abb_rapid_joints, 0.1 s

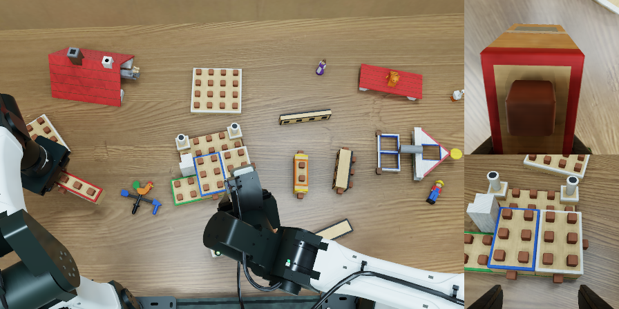R joints 69 77 50 -28 37 41, 216 16 169, 72 20 -66, 27 -96 0, 46. L joints 28 100 76 -66 0 -37, 279 396 112, 1 0 -100, 90 -44 1, 31. Camera 34 36 906, 34 -1 -94, -3 -100 0
T_ROB_R: MoveAbsJ [69.2,76.8,49.8,-27.6,37.2,40.6], vmax, fine, tool0;
T_ROB_R: g_MoveTo 45.6;
T_ROB_L: MoveAbsJ [27.7,99.6,75.9,-65.8,0.1,-36.6], vmax, fine, tool0;
T_ROB_L: g_MoveTo 31.1;

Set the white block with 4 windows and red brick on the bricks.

T_ROB_R: g_MoveTo 45.3;
T_ROB_L: MoveAbsJ [19.3,96.1,86.0,-73.4,0.1,-23.6], vmax, fine, tool0;
T_ROB_L: g_MoveTo 0.0;
